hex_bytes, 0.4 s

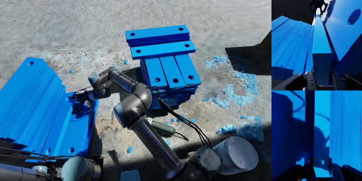R -515 1014 617, -94 35 5, -35 -94 2, 35. L -592 1032 181, -44 18 88, 34 94 -2, 35. Camera 1168, -2 83 56, 100 3 0

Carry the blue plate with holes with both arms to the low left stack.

8008008008008008006CE7FC8018038047F8803FEE
